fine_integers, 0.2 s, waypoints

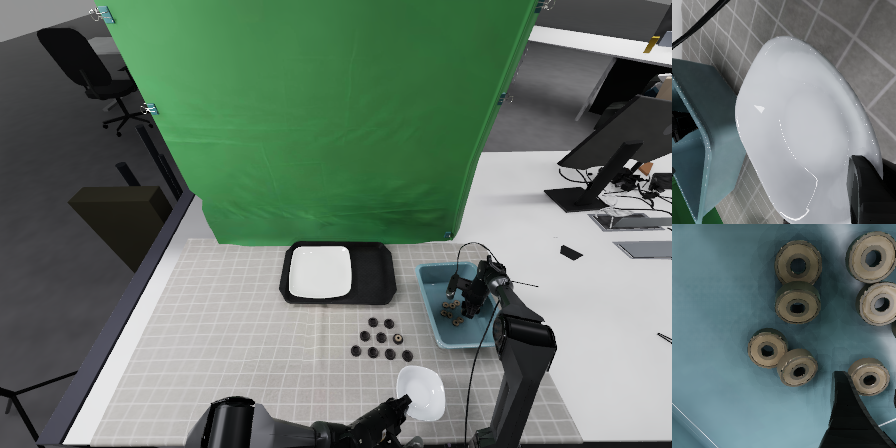R 403 -402 28, -3 1 -100, 87 -49 -3, 29. L 108 -124 85, 40 -63 -66, -34 57 -75, 3. Camera -48 33 923, 69 1 -72, 0 -100 -2
40269,-40155,2826,-26957,-15675,305,2858,10756,-12414,8473,-7169,25706,-11520,343

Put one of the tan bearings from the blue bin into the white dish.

40266,-40180,1840,-27010,-15658,268,2761,10755,-12410,8468,-7167,25707,-11517,0
